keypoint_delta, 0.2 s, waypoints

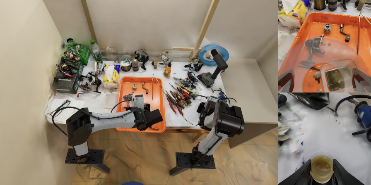R 450 944 494, 33 51 79, 92 0 -39, 30. L -11 806 412, -14 55 82, 99 1 17, 81. Camera 960, 0 85 53, 100 0 0

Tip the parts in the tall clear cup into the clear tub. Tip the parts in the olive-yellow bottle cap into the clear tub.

R500500499469500513533500486 L498502509496515489506481514
